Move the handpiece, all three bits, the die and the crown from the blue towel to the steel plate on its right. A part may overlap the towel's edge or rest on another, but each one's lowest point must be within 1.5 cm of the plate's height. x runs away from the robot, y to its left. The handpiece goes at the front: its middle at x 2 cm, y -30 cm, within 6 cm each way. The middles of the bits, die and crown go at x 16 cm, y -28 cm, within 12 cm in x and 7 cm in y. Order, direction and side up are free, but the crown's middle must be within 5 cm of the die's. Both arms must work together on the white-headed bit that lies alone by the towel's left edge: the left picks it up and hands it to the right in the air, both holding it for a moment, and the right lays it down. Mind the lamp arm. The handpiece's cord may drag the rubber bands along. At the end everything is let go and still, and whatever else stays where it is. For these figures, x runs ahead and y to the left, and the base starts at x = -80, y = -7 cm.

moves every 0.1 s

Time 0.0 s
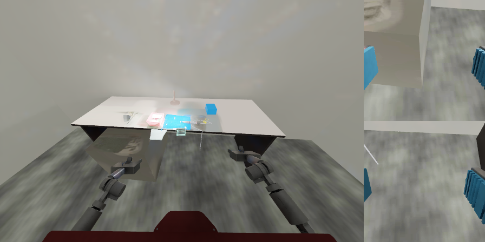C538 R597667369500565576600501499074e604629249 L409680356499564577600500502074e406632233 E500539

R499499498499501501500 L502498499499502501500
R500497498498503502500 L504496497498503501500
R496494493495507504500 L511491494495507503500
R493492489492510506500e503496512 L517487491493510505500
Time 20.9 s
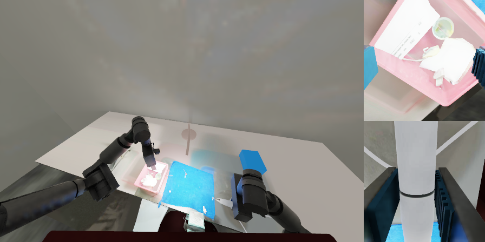C538 R563662282509600497474499403025e595626256 L454641329499600500540500408074e414599295 E500539

R532505479500498499490
R524508483
R514515490
R507522495
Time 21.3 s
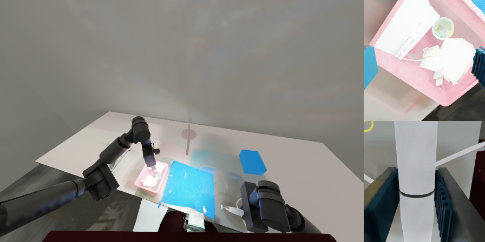C538 R571667276510599497475499403025e605627248 L454641329499600500540500408074e414599295 E500539

R503519498
R501514499
R500508500
R500505500
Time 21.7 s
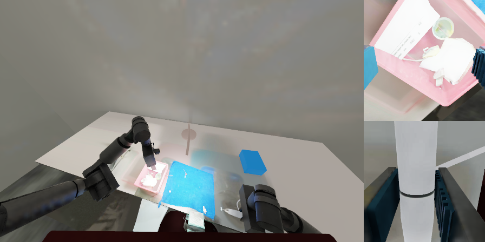C538 R571672276510599496475499403025e608627245 L454641329499600500540500408074e414599295 E500539

R500502500500500500518
R500501500500500500518
R500500500500500500511
hold
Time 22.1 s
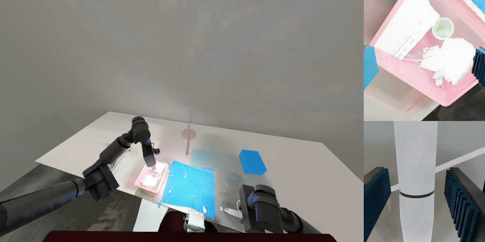C538 R571672276510599497475499403043e608627245 L454641329499600500540500408074e414599295 E500539

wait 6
R500497500
R500493500
R499482500
R499474501
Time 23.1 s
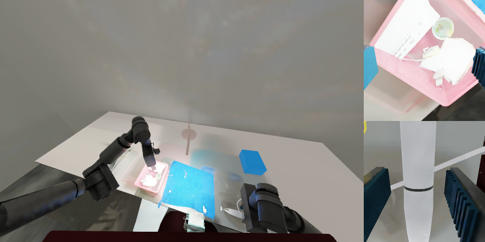C538 R572669276511599497475499403043e606627247 L454641329499600500540500408074e414599295 E500539

R494478501500502500500
R491485501500504500500
R482491502500512501500
R474494503500520501500
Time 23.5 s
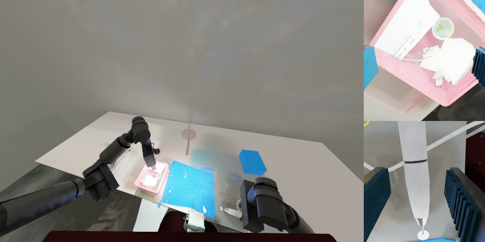C538 R566661277509599495463499407043e595628251 L454641329499600500540500408074e414599295 E500539

R463496504500526501495
R456497504500530500495
R452498504500531501495
R452498505501531501500
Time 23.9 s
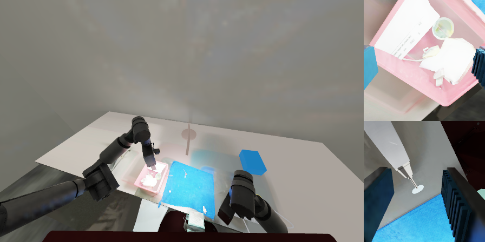C538 R548660279506599492426499433038e577626252 L454641329499600500540500408074e414599295 E500539

R453497505501531501495
R453497504500531501500e467489504
R459498503500526501500e476490506
R466499503500521500500
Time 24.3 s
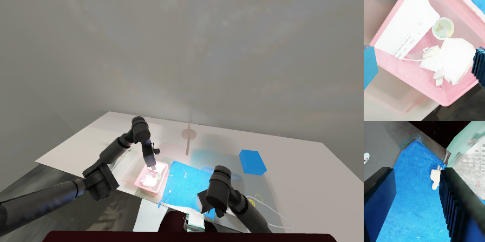C538 R530660281502600491404499471034e565623252 L454641329499600500540500408074e414599295 E500539

R478504502500514500500
R488509502500507500500
R495513501500503500500e512502508
R498515500e518503510
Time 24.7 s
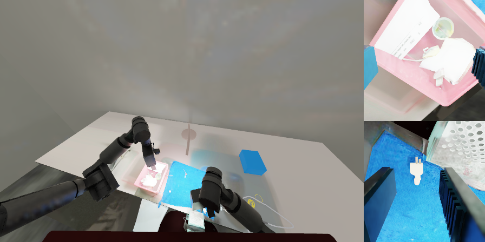C538 R525664281501600491402499481034e565622254 L454641329499600500540500408074e414599295 E500539

R502511500
R501506500
R500503500
Re506499506
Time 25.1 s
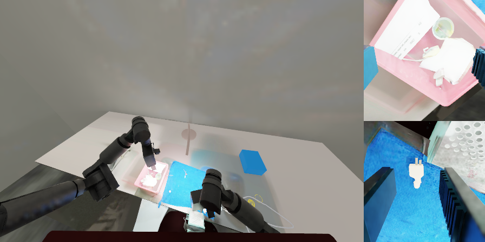C538 R525666281501600491402499481034e568623255 L454641329499600500540500408074e414599295 E500539

Re505499506
hold
hold
hold
R500501501500502500500
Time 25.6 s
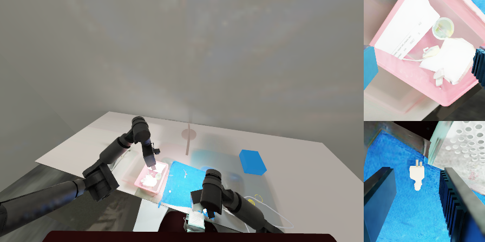C538 R525666281501600490402499481034e569623257 L454641329499600500540500408074e414599295 E500539

R500502501500503500500
R500505503500508500495
R500509505500513500495e510500507
R500510505500512500500e512500509
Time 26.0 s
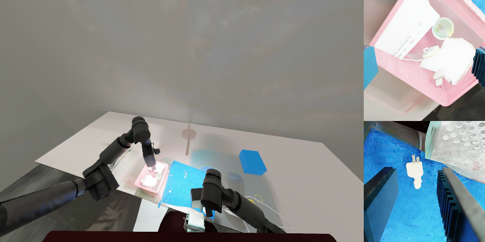C538 R525669283499600491400499494030e571623257 L454641329499600500540500408074e414599295 E500539

R501509504500509500500
R500510502500505500500
R500510501
R500507501e510499508
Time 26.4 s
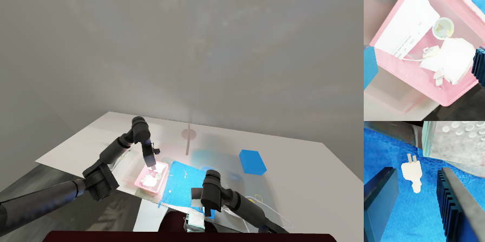C538 R525672283499600490400499500030e573623258 L454641329499600500540500408074e414599295 E500539

R500505500e510498511
R501503500500500500470
R501501500500500500470
R501500500500501500488
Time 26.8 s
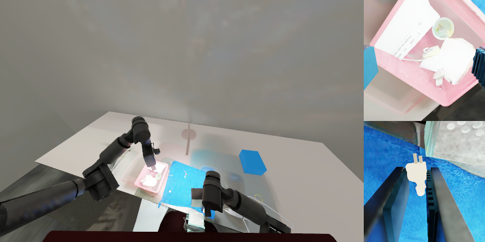C538 R525673284499600491400499500014e576623260 L454641329499600500540500408074e414599295 E500539

R500500500500501500488
R500500501500500500488
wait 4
R500496500
R500492500
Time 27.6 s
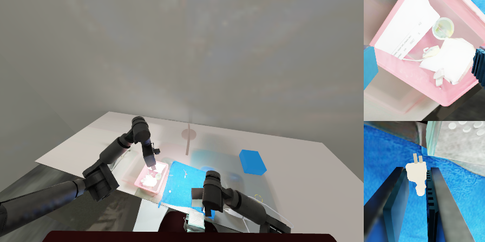C538 R526673284499600491400499500014e576623261 L454641329499600500540500408074e414599295 E500539

R501488500
R501484501500498500490
R502482502500490500490e503491519
R504482503500483500490e506489524
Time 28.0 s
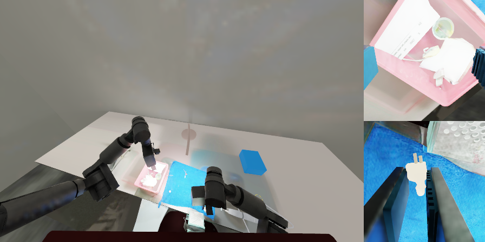C538 R526666284500600490400499491014e576620265 L454641329499600500540500408074e414599295 E500539

R511486508500477499490
R516489511500473500490
R523495515500470500490
R527500518501469500490
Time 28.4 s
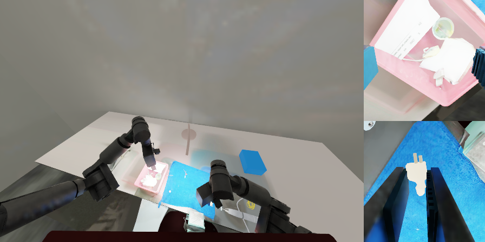C538 R534662289504600491413499450014e582616273 L454641329499600500540500408074e414599295 E500539

R529501519501469500490
R529501519500469500490
R529501519500469499490
R528501519500469499490
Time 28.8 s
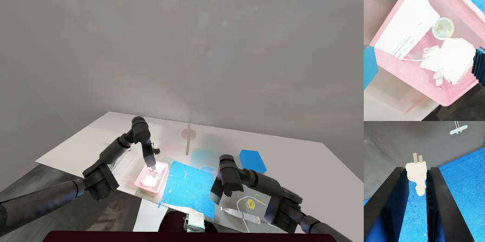C538 R544663295507600494442499419014e593613279 L454641329499600500540500408074e414599295 E500539

R528501519500469500490
R528501519501469500490
R528501519501469500490
R528501519500469500490
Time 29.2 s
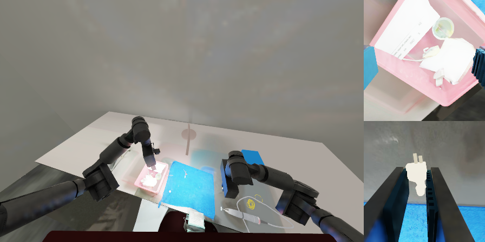C538 R556663303509600498486499401014e605608282 L454641329499600500540500408074e414599295 E500539

R527501518500471500490e523494498
R525502516500473500490e521496496
R517504510500480500490
R511505507500486500490
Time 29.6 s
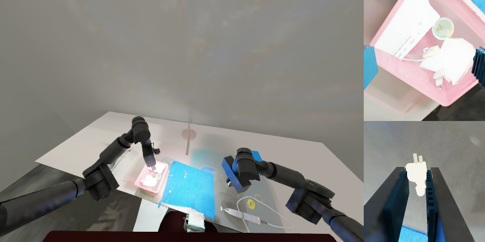C538 R566665310509600501528499404014e614605281 L454641329499600500540500408074e414599295 E500539

R507513505500493500490
R506521504
R503519501
R501515500
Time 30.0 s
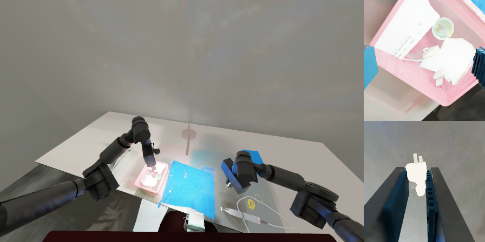C538 R567671310508600501531499405014e616606280 L454641329499600500540500408074e414599295 E500539

R499509500
R500505500
R500502500500500500514
R500501500500500500514
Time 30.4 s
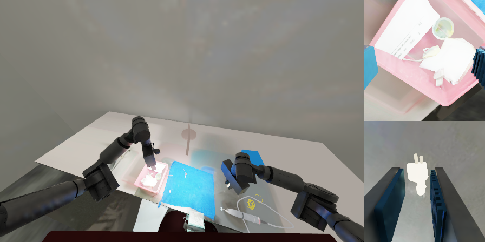C538 R567674310508600501531499405024e616607279 L454641329499600500540500408074e414599295 E500539

R500500500500500500506
hold
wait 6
R500497500
R500493500
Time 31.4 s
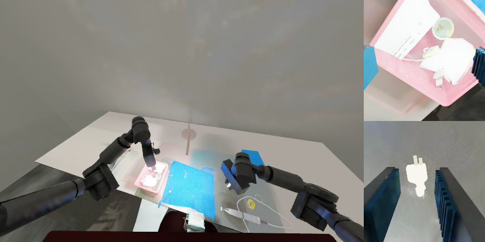C538 R568673310509600501532499405027e616606279 L454641329499600500540500408074e414599295 E500539

R499483500
R498475500
R488479499500501502500
R478485497500503504500
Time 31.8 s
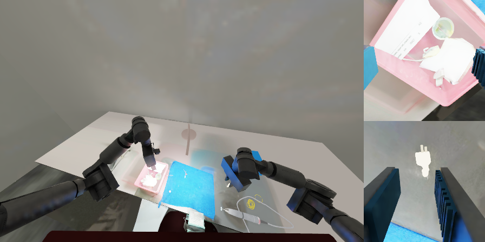C538 R566665311507600502530499405027e615604282 L454641329499600500540500408074e414599295 E500539

R462491494500506506500
R450496493499507508500e468512500
R442497492499508509500e462514498
R438496490499509510500
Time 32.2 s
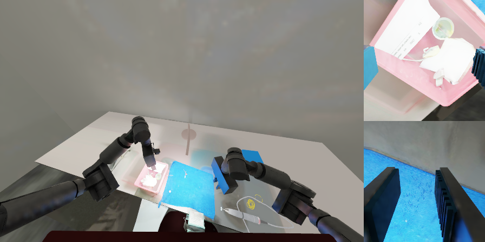C538 R543663307495600500519501402027e601608282 L454641329499600500540500408074e414599295 E500539

R436496489499509510500
R437496490499509510500
R437496491500509510500
R436496492500509510500e462506490
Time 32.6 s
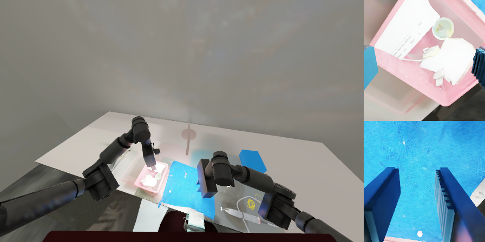C538 R516661303480598501504502400027e586610281 L454641329499600500540500408074e414599295 E500539

R436496493499509510500e463504490
R436496495499510511500
R442496497499508510500
R449496498499507508500
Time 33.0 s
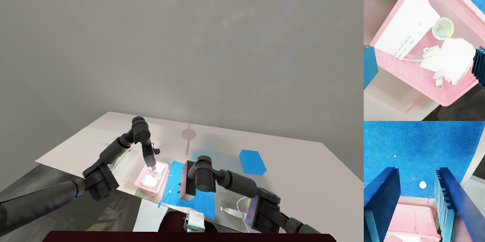C538 R491659302467594503490500401027e573611278 L454641329499600500540500408074e414599295 E500539

R462503499500505505500
R473510500500503503500e491494502
R485514501e499494506
R493513501
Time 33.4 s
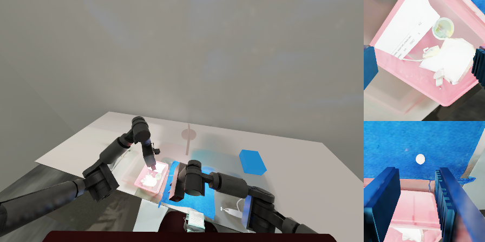C538 R481663302463593505486500401027e568609278 L454641329499600500540500408074e414599295 E500539

R497510500
R497506501
R499503500e503496506
Re504496506
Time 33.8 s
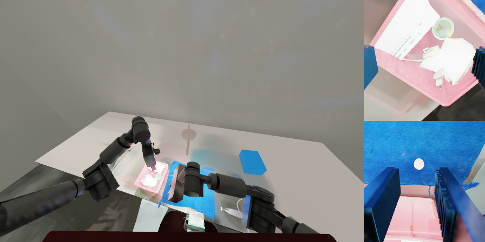C538 R480666302463593505486499401027e568608278 L454641329499600500540500408074e414599295 E500539

hold
hold
hold
R498502500
R497505500
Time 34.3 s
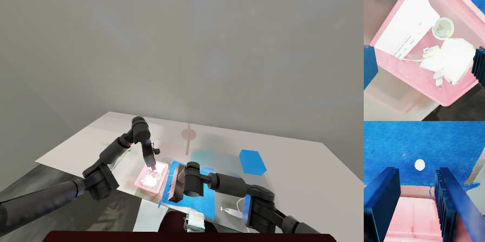C538 R480666302463593505485499401027e568608279 L454641329499600500540500408074e414599295 E500539

R495510500500500500491
R493514500500500500491e498496503
R494512500e499494506
R496510502
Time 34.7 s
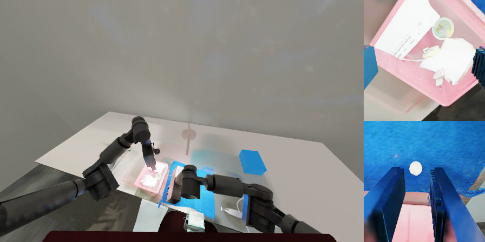C538 R477671302463593505486499401020e566607279 L454641329499600500540500408074e414599295 E500539

R498507501
R498504500
R499501500500500500481
R500500500500500500481e503496505
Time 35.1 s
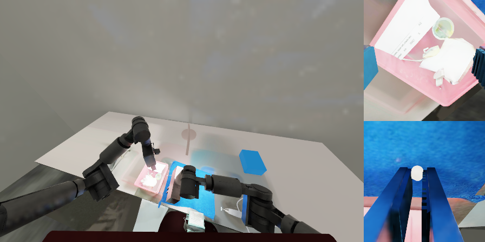C538 R477673302463593505485499401008e566607279 L454641329499600500540500408074e414599295 E500539

R500500500500500500494e503496505
R500500500500500500494
R500500500500500500494
hold
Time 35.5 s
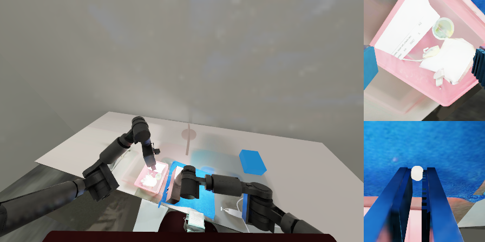C538 R477673302463593505486499401008e566606280 L454641329499600500540500408074e414599295 E500539

hold
hold
hold
R502497500
R503493500
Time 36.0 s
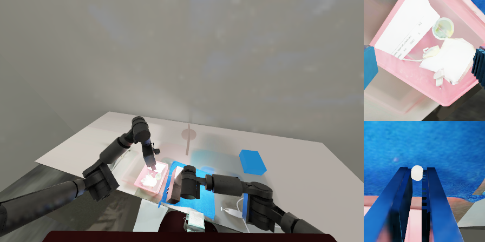C538 R477672302463593505486500401008e567606281 L454641329499600500540500408074e414599295 E500539

R508484499500498500494
R512476499500497500494
R520477500500494500494
R526480499500491500494
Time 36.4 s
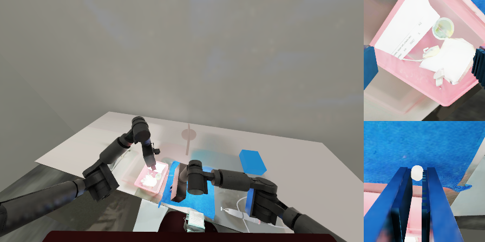C538 R484663301463593502493499400008e574604284 L454641329499600500540500408074e414599295 E500539

R538490500500490500494
R546498500500489500494
R555502501500487500494
R560502500500486500494
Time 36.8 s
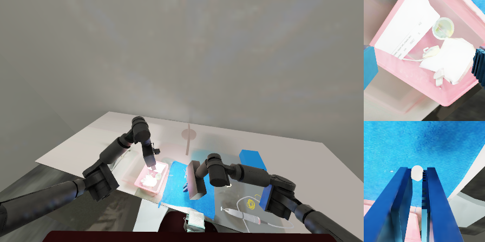C538 R504662301463593495512500401008e591605286 L454641329499600500540500408074e414599295 E500539

R563502500500486500494
R564502501500485500494e547504488
R563502501500485499494e543503485
R562502499499486499494
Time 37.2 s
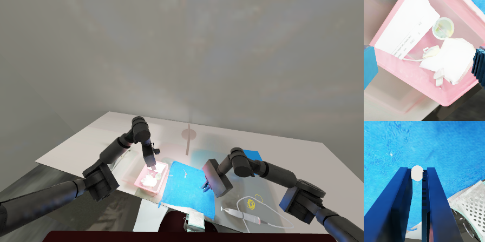C538 R530663301465593487535500406008e611606282 L454641329499600500540500408074e414599295 E500539

R562501499499486500494
R563501500500486500494
R561501500500486500494
R558501500499487500494
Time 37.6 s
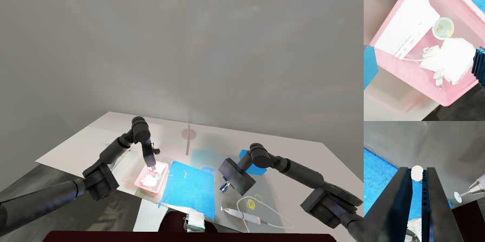C538 R553663301468593480553500415008e626602277 L454641329499600500540500408074e414599295 E500539

R546504500500490500494e519497487
R535506500500491500494e511501489
R520514499499495500494
R509521500
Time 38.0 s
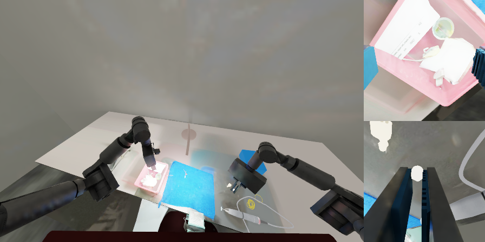C538 R569666301471593476563500423008e632601272 L454641329499600500540500408074e414599295 E500539

R503519500
R501515500
R499509499
R499506499
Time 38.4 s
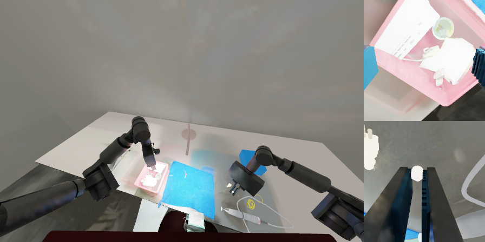C538 R569673300471592475563499423008e632603271 L454641329499600500540500408074e414599295 E500539

R500503500501500500515
R500500500501500500515
R500500500500500500507
hold
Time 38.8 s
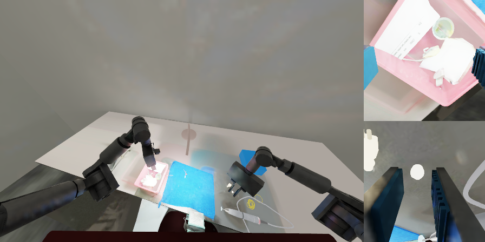C538 R569673300471592475564500423022e632603271 L454641329499600500540500408074e414599295 E500539

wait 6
R500496500
R500492500
R499483501
R498475501
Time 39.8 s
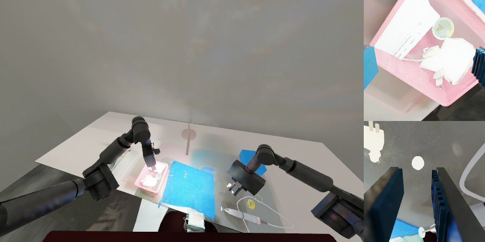C538 R569670301471593476564499423022e632603271 L454641329499600500540500408074e414599295 E500539

R492479504503496499500
R488487506505492499500
R474494511510485498500
R463498517514479497500
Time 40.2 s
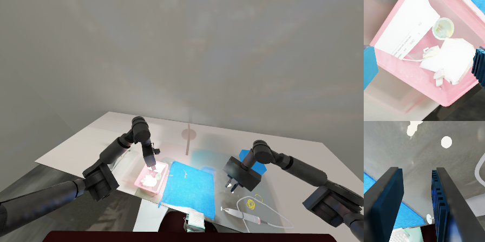C538 R563664303475595480572504431022e628601277 L454641329499600500540500408074e414599295 E500539

R455499520517475497500
R452498521518474497500e456505520
R450498521518473497500e453506516
R449499521518473497500
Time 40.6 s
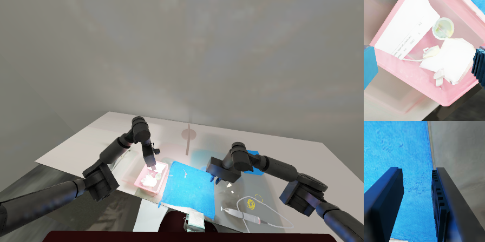C538 R541663313485599500595515471022e608602286 L454641329499600500540500408074e414599295 E500539

R450499522519473496500
R450498522519473496500
R450498522519473497500e459503502
R450498522518473497500e461506497
